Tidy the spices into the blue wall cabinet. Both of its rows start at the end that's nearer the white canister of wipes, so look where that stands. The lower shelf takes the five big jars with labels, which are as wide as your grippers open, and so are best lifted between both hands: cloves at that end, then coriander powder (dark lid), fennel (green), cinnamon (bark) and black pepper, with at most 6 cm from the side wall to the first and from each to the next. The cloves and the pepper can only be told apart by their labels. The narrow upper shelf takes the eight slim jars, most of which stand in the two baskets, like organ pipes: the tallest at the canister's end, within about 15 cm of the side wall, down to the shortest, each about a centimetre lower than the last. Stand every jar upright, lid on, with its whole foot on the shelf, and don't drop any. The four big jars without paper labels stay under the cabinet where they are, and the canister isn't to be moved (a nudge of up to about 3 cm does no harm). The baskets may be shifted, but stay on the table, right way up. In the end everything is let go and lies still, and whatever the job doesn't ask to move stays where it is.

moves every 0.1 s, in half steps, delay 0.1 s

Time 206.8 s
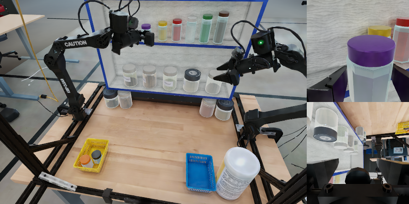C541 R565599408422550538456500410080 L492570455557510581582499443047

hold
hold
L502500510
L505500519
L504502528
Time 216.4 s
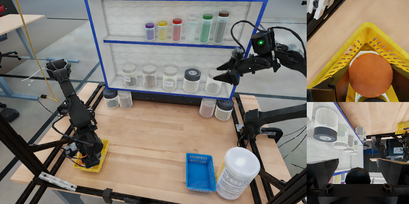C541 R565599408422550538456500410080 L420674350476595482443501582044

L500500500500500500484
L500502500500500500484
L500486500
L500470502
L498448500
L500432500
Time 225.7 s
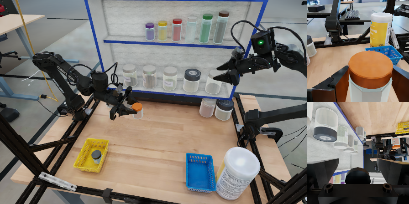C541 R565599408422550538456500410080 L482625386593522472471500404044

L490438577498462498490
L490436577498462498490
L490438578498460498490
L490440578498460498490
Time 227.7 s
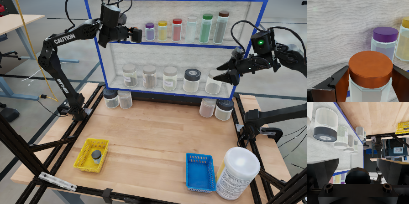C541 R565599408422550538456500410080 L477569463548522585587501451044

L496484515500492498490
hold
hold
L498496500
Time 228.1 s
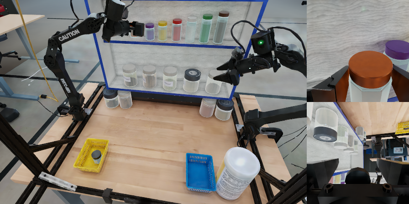C541 R565599408422550538456500410080 L477566466542521588590501457044

L498496500
L498496500
hold
L502500510
L503504522
L506508525
L506510523
L504510524
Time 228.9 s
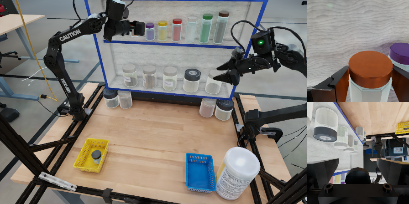C541 R565599408422550538456500410080 L477566470542521588590500457044

L504510526
L506512523
L505514521
L505520517
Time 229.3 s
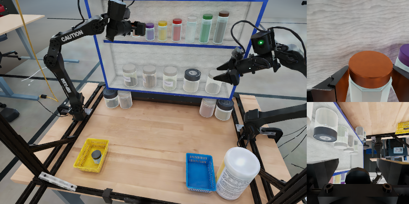C541 R565599408422550538456500410080 L478569475542522588591500457044

L502518512502500500490
L503516506
L503512504
L500510502
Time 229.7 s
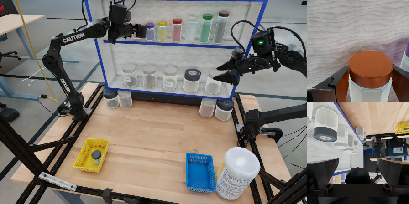C541 R565599408422550538456500410080 L479572477542521588590500457044

L500510500
L500506498500500500515
L500502500500500500515
L502502500498500500512
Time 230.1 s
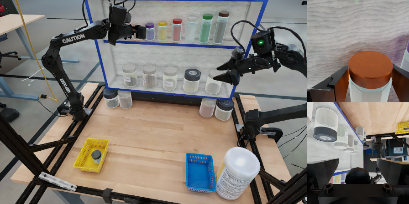C541 R565599408422550538456500410080 L478573478542520589591499457050

hold
hold
hold
hold
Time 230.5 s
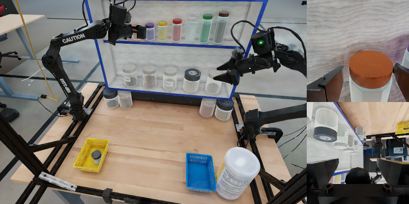C541 R565599408422550538456500410080 L478573478542521589591500458057

L496496490
L491486481
L483476466
L476468461
L472462448
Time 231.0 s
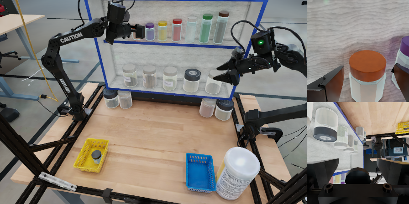C541 R565599408422550538456500410080 L477570473542521588590500457057

L468454440
L465452435
L466452437
L478472463
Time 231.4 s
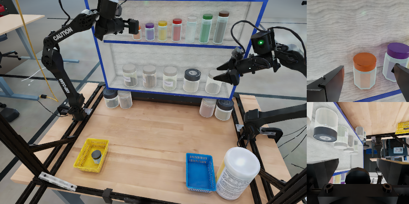C541 R565599408422550538456500410080 L471560461542521588590500457057

L492490489
hold
hold
hold
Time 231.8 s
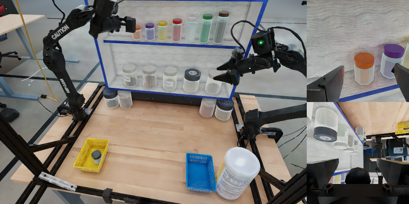C541 R565599408422550538456500410080 L469558457542520589590499457057

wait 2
L505506491498504500500
L527524467494512501500
L551550435490524504500
L569576398485536506500
L576604363481544509500
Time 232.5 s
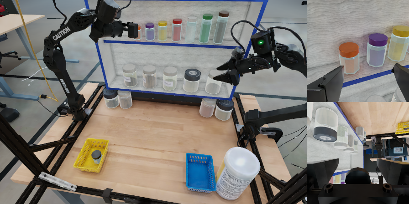C541 R565599408422550538456500410080 L475565449551525582585499448057

L565626332478550512500
L544648305476554518500
L513664285475556522500
L472676282474554528500
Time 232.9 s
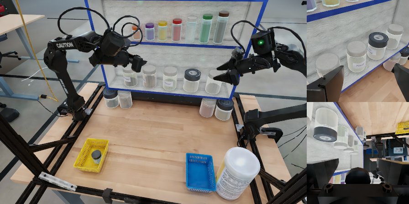C541 R565599408422550538456500410080 L486591414572542555562496422057

L431682290475552532500
L393686310480548538500
L366680341484544539500
L347670376490538538500
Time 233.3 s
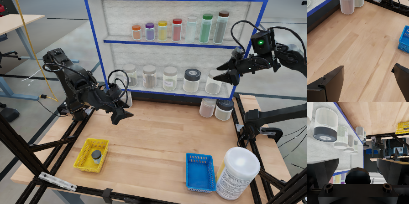C541 R565599408422550538456500410080 L470627374573565521534493406057

L339654416496532537500
L344634450501526534500
L363610477504520528500
L388588497505516521500
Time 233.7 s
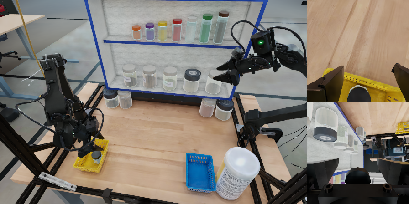C541 R565599408422550538456500410080 L440656358557582505514496401057

L418562505504512515500
L451538508504506510500
L483516505
L496504503
